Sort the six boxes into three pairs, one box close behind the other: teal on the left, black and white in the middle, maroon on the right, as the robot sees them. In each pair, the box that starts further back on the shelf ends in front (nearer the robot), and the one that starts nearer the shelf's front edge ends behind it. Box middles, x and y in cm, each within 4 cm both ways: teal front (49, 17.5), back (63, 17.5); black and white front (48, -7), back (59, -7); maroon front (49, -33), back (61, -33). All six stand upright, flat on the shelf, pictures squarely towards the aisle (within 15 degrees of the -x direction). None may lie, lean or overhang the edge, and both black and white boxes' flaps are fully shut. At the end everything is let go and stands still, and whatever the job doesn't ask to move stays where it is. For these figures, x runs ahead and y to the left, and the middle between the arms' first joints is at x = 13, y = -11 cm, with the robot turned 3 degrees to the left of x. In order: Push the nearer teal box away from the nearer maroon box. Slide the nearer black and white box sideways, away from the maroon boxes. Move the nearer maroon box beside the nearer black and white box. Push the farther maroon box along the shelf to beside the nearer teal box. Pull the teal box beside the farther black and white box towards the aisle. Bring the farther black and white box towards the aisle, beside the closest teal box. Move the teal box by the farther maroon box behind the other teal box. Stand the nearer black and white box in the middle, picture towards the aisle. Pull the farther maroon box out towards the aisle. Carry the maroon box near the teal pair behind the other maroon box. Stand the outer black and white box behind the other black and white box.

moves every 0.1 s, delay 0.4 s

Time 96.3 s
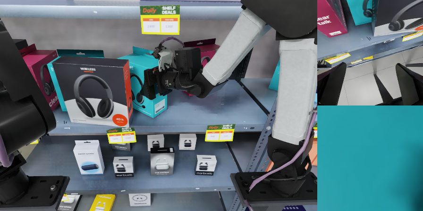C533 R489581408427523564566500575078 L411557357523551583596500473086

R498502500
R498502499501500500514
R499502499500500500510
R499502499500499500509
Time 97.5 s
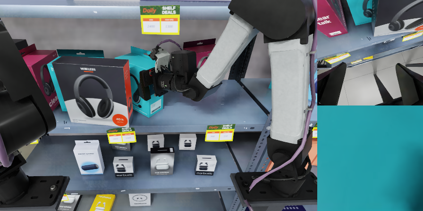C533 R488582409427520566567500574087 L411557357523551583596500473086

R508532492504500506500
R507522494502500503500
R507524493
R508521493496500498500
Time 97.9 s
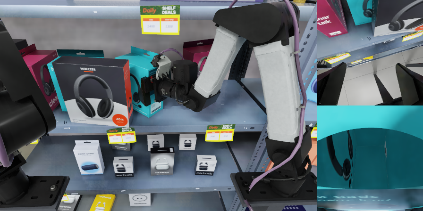C533 R488589408426511567567500574087 L411557357523551583596500473086

R507511494497500499500
R506507495
R506507495
R506508495497500498500
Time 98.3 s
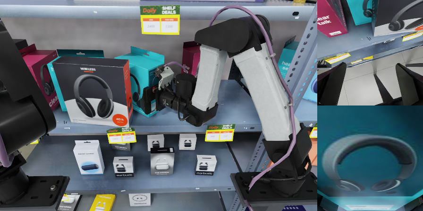C533 R488594408426506567567500574087 L411557357523551583596500473086

R506508495497500498500
R506507496
R504504497
R502502499
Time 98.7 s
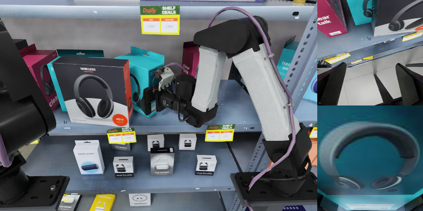C533 R488594408426505567567500574087 L411557357523551583596500473086

hold
hold
R500500499500499500460
R500500499500499500460
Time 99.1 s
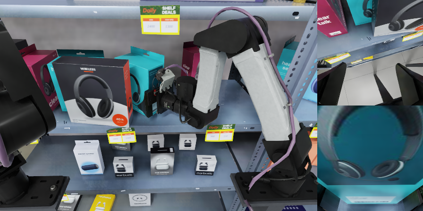C533 R489595407426508567567501574087 L411557357523551583596500473086

R500500499500499500460
R500500499500499500460
R500500499500499500460
R500500499500499500460
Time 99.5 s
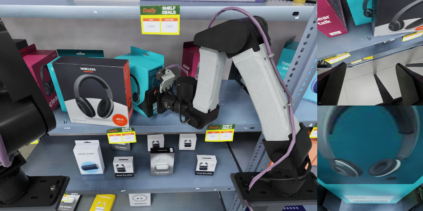C533 R490595406426508567567501574080 L411557357523551583596500473086

R501505506498504498490
R503510514496509497490
R495510527496512496490
R487511540496516496490
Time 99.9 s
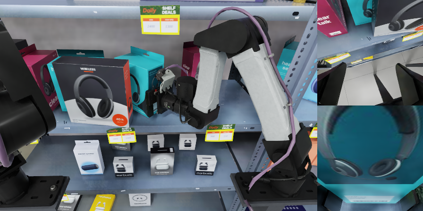C533 R490595406426508567567501574079 L411557357523551583596500473086

R469509546496513496490
R456507544498508497490
R447507537498497498490
R443508531498489498490
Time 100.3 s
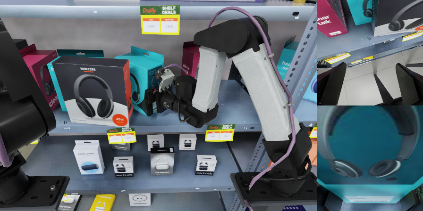C533 R488595411429509570570501571078 L411557357523551583596500473086

R446512526497479498490
R449516521496471497490
R462514524495466498490
R476513529494464497490
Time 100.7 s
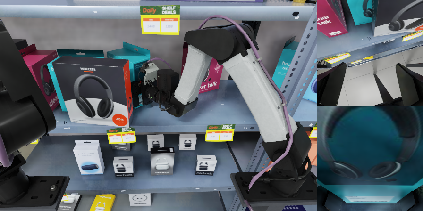C533 R473595425430509571571501570078 L411557357523551583596500473086

R478513522494465497490
R475514512494466496490
R462511497496469497490
R451509486499471498490
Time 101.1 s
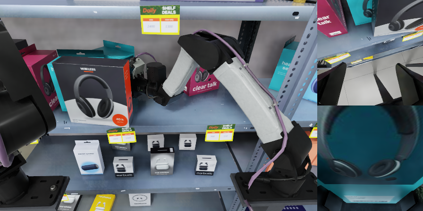C533 R459595435412508547548502588078 L411557357523551583596500473086

R452506479500475499490
R458503476501480500490
R470502477500486500490
R479500483501490500490
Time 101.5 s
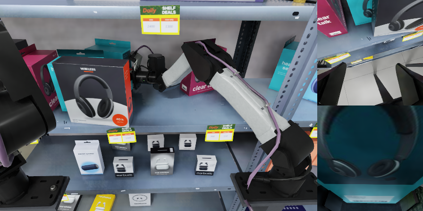C533 R453595443403508522523505597078 L411557357523551583596500473086

R486500489500494500490
R490499493500496500490
R491500493501497500514
R492500493501498500510
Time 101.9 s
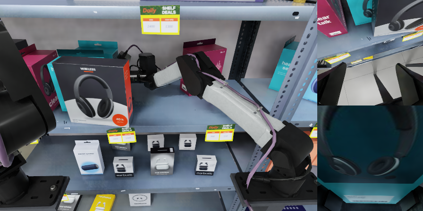C533 R443595439401507507508503600078 L411557357523551583596500473086

R492500494501498500509
R492500495
R493500496
R494502496
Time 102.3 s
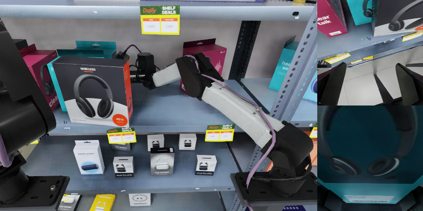C533 R443595438400507505506504600086 L411557357523551583596500473086

R497506497
R499508498
R500507499
R500507499
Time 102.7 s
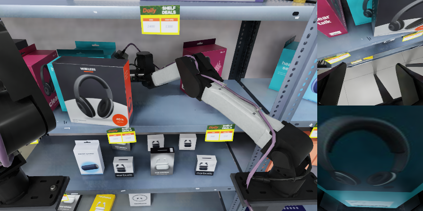C533 R441593438400506504505502600087 L411557357523551583596500473086

R500506499
R500506499
R500505499
R500504499
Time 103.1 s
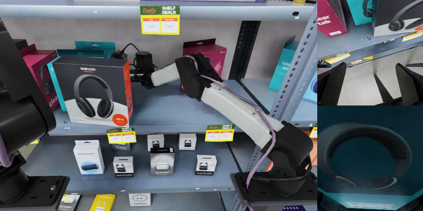C533 R441594437400506504504502600087 L411557357523551583596500473086

R500503499
R500503500
R500503500
R500502500
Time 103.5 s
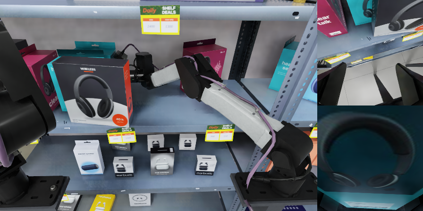C533 R441594437400506504504502600087 L411557357523551583596500473086

hold
hold
hold
hold
hold
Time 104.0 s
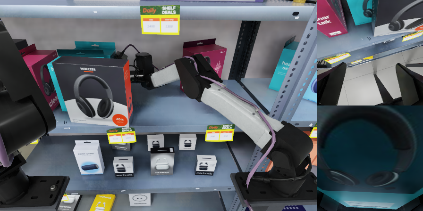C533 R441595437400507504504502600087 L411557357523551583596500473086

R502497502501501501500
R505494504502502502500
R510493505502503502500
R515493507501504502500
R521487509502504502500
R523470513504504505500
R529465514504504505500
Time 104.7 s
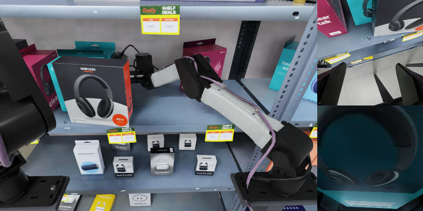C533 R441597437400507505505503600087 L411557357523551583596500473086

R533461516504504506500
R538458517505504507500
R542454518506505508500
R545445528510512510500
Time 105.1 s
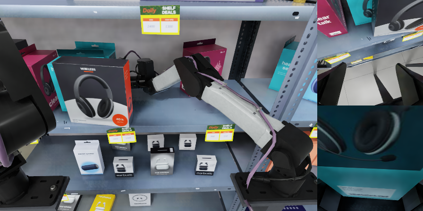C533 R444601435401509506506504600087 L411557357523551583596500473086

R547437537513519513500
R545430546517532517500
R544424552520544519500
R538425539520551519500
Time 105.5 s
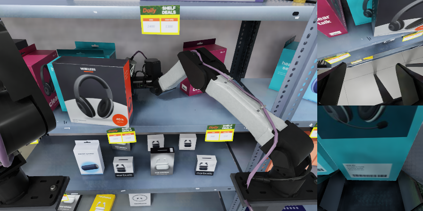C533 R453601436401508508509507599087 L411557357523551583596500473086

R535426526520554519500
R525432495516548515500
R518438473512541511500
R523438460508528507500
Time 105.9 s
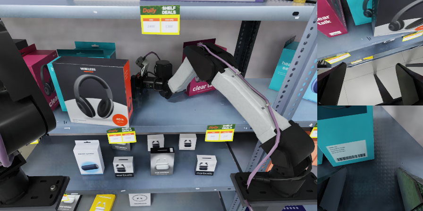C533 R466600445408504540540503591087 L411557357523551583596500473086

R529434460507518505500
R544433462505507503500
R554434463503498502500
R556437453502489501500
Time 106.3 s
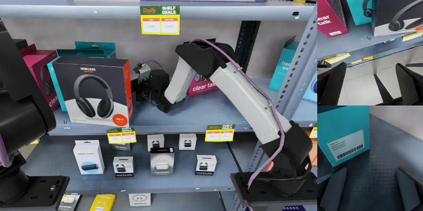C533 R466601431427506568568500573087 L411557357523551583596500473086

R553442443501481501500
R536449435502476502500
R520455430503473503500
R499460437505474504500
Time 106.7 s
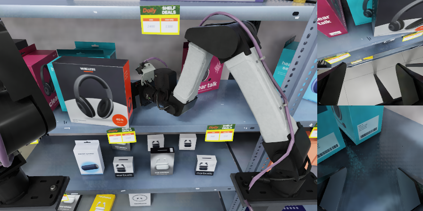C533 R480592414428515567568501573087 L411557357523551583596500473086

R487463444505476505500
R480465457506480506500
R483469468506485506500
R491471482507491506500
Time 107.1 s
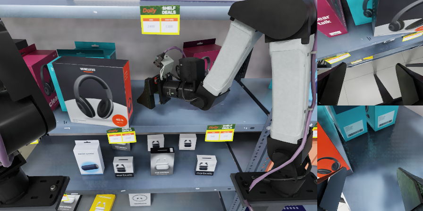C533 R489583394415518549550504586087 L411557357523551583596500473086

R495470491507495506500
R499469498508497507500
R501468501508499507500
R501467503509499507500
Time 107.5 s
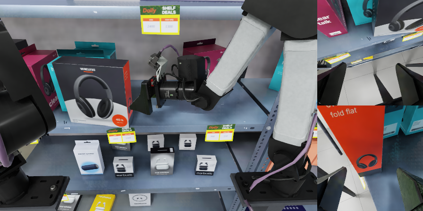C533 R482581382407518532533506594087 L411557357523551583596500473086

R501467504509500507500
R501467504509500507500
R501466504509500508500
R501469504508500507500
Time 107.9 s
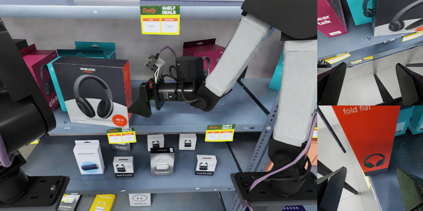C533 R481581380406519530532507595087 L411557357523551583596500473086

R501477504506500506500
R502487503504501504500
R501494502
R502498502
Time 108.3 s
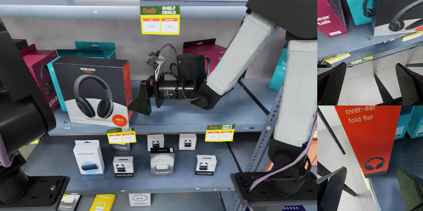C533 R481576380406514530531504595087 L411557357523551583596500473086

R502501502
R502502501
R502503501
R502504500
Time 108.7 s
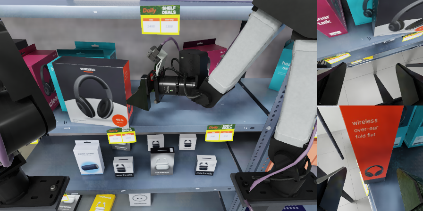C533 R480572381405510530530501595087 L411557357523551583596500473086

R502504500
R502504500
R501502501
hold
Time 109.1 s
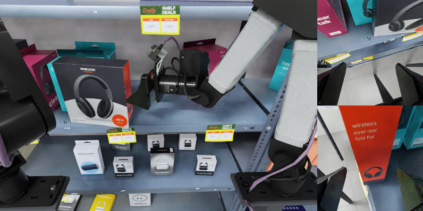C533 R480572381405509530530501595087 L411557357523551583596500473086

hold
hold
R497502502
R494503504
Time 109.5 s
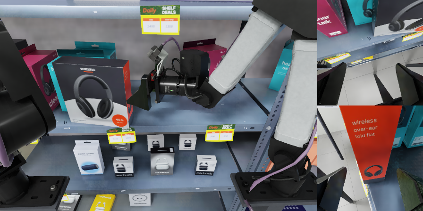C533 R481573381405509530530501595087 L411557357523551583596500473086

R485504507499498499500
R477505511500496499500
R467505512500494499500
R463507510499492499500
R461509505498490498500
R459511501498488497500
R462512498497489496500
R466513498497490496500
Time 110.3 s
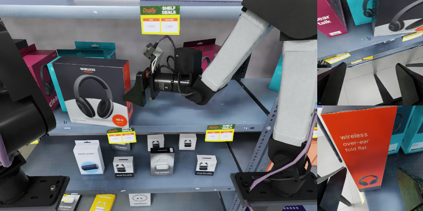C533 R474571386405507529529500596087 L411557357523551583596500473086

R474514497497492496500
R480515496497493496500
R487516495497495496500
R490515495497496496500
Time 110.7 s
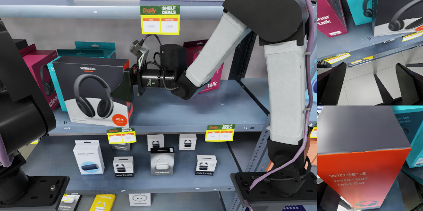C533 R464570388402506521521500598087 L411557357523551583596500473086

R491514495497496496500
R491514495498496496500
R491514495498496497500
R491513495498497497500
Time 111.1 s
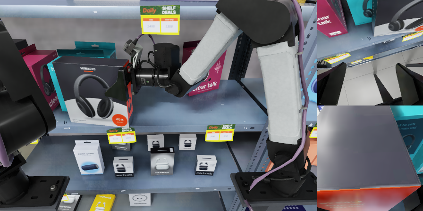C533 R461571389402507519519500598087 L411557357523551583596500473086

R493512495498497497500
R496507496498498498500
R498503498
R498502499
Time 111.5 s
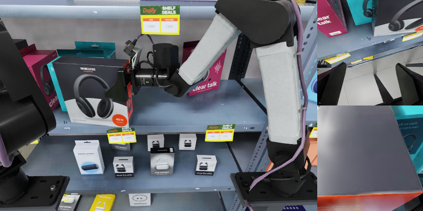C533 R460572389402508517517501598087 L411557357523551583596500473086

R499502499
R499502499
R500502499
R500502499
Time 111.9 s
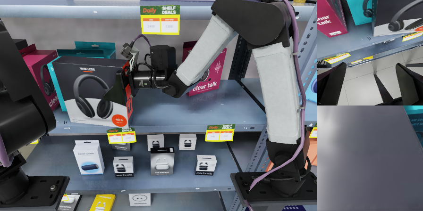C533 R459574388402509515516502599087 L411557357523551583596500473086

hold
hold
hold
hold
R500500501500501500460
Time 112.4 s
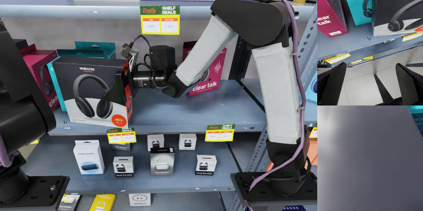C533 R459574387402510515515502599087 L411557357523551583596500473086

R500500501500501500460
R501500502500501500460
R502500504500501500460
R502500504500501500460
R502500504500501500460
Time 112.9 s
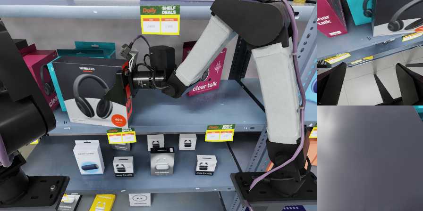C533 R459574386401510514514502599062 L411557357523551583596500473086

R506496501501501501490 L498501501
R510492497502501502490 L497503503
R521488489503501503490 L498506505498502499500
R532484482503502503490 L498509507497503498500
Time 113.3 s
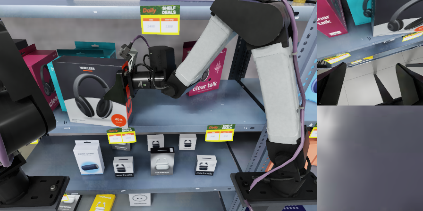C533 R459574386401510514514502599062 L411557357523551583596500473086

R540480477503501503490 L498513508495503498500
R542476477503501504490 L497515508494502498500
R541475477503500505490 L497515510495502499500
R540473474504498506490 L496515512495502499500
R543475466503494505490 L496517516495502499500
R546477458502490504490 L497517520496503499500
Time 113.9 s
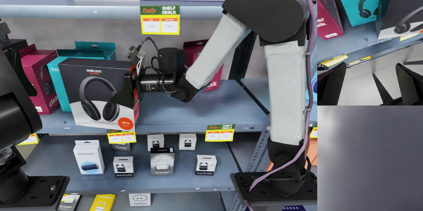C533 R468574380402511515515501599062 L413559359529553580595497467086

R553480445502485504490 L506520528497507499500
R557484434501480503490 L514522536498510499500
R555485428503476504490 L536527541499519501500
R550484426505472506490 L552530544500524503500
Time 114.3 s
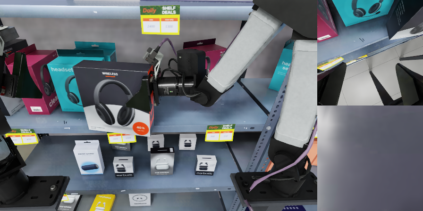C533 R482573372402513516516502599062 L414563362536556575592493461086

R537476436510472510490 L566527541504527506500
R527474444512473512490 L571522539509526508500
R519477454511476510490 L568515537513521508500
R515482460510478509490 L566508538517516507500
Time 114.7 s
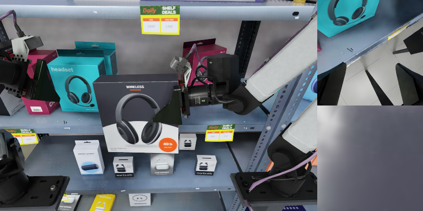C533 R502576354402518501503512599062 L428572371556558559578487439086

R513485466509481507490 L561504541518509505500
R512487469508483507490 L560501544518505503500
R511487472507484507490 L560496552519499500500
R510488473507485507490 L563489560521495498500
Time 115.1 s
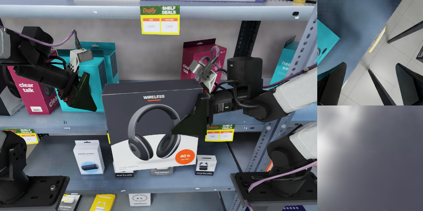C533 R509572341402512484485508598062 L454580376570561538553492415086

R510488474507485506490 L568483570523490494500
R510488474507486506490 L571482575523486490500
R509487474506485506490 L572483579522483486500
R508485475506485507490 L572483580522481482500
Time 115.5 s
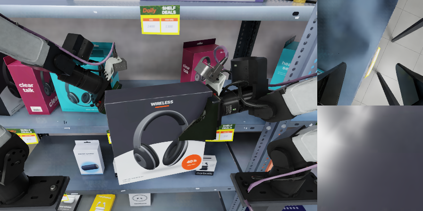C533 R511571335404511474475508597062 L474587383571561534542501409086

R507484475505485507490 L571484580521480478500
R507481475506485508490 L570485578520479475500
R506480475506485508490 L564486574518481473500
R506479476505485508490 L558487570516482471500
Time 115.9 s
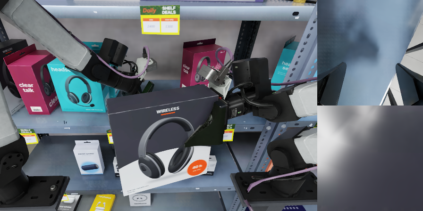C533 R514572331406512468469508595062 L497590399571553546548511413086

R505478478505486508490 L547488565515485471500
R504476480505486509490 L539490560514487472500
R503475482506487510490 L528490548512489476500
R502475483506487510490 L520490539510491479500
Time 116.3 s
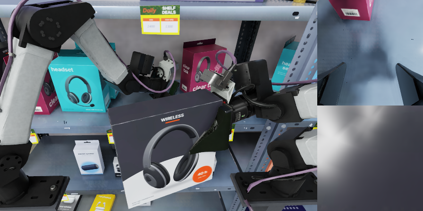C533 R515573326408513463464510593062 L519596418572534560561510421086

R502474485506488510490 L512487528509493484500
R502474487506488511490 L507486522508494487500
R501474488506489511490 L501487515507494490500
R501475489506490511490 L499488512506494492500
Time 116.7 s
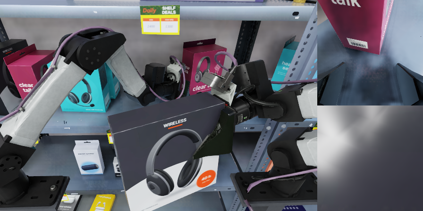C533 R516574324409514460462512592062 L530600433572517568568504427086

R501475489506490511490 L497490511505494493500
R501475489506490511490 L497492510505495494500
R501477490505490510490 L497492510504495494500
R501483491504492508490 L498493510504495495500
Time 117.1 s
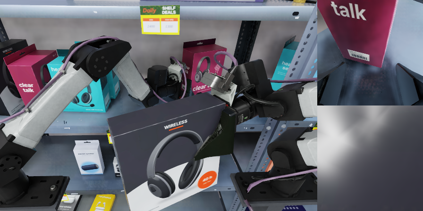C533 R516573323410514459460512591062 L532599435572510569569501428086

R501490493502494505490 L498494508504496495500
R501495495501496503490 L498493506503497496500
R501498498 L499494504503498497500
L500494502
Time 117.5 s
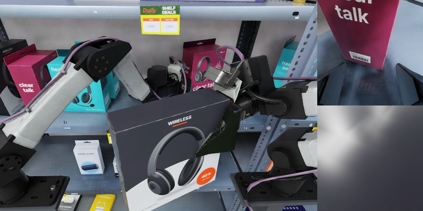C533 R516568322411510455455505589062 L532598436571508570571501429086

L500497501
R500501502
R500502502 L500502499
R500502502 L501503499
